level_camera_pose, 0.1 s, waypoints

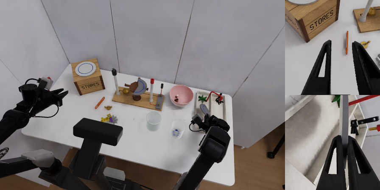R 362 876 497, 15 38 91, 55 -80 24, 6. L -381 688 526, 38 42 83, 91 -1 -41, 28. Camera 965, 0 81 59, 100 0 0
R590719374515538591555420524006 L405672381538542583591499459028

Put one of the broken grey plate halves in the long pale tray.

R592721373515539591555420525000 L405672382537541583592500460029
